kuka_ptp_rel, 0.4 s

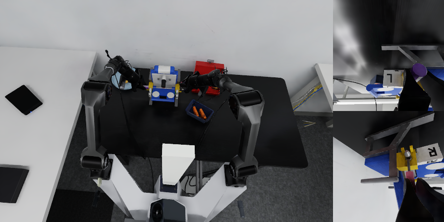R joints 15 123 -80 64 38 81, 457 -62 162, 31 63 -71, -90 43 -1, 11. L joints -2 136 -102 -36 64 -75, 463 161 110, 1 -53 -84, 100 -2 3, 20. Camera -150 14 988, 46 1 -89, 5 -100 2

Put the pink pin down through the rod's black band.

R: PTP_REL {A1 0.14, A2 0.40, A3 0.32, A4 0.90, A5 -0.43, A6 -1.11}
R: GRIP(0.0)
L: GRIP(8.6)
